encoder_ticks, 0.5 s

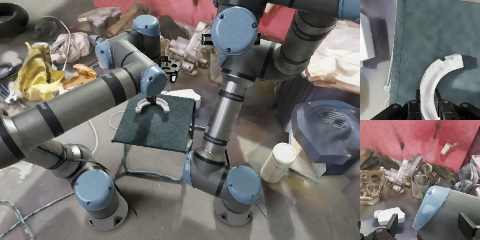R joints 63 -48 -78 -198 80 165, 271 -177 561, 79 -21 -58, -18 -98 11, 88. L joints -322 -111 113 -92 270 43, 313 56 278, 0 0 -100, -100 9 0, 24. Camera -341 -3 971, 63 -4 -78, -4 -100 2
2762,1502,1165,-207,2954,3920,88,-1616,781,3335,1003,5123,2535,24

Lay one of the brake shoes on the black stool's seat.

2762,1502,1165,-207,2954,3920,88,-1616,781,3342,995,5123,2536,46
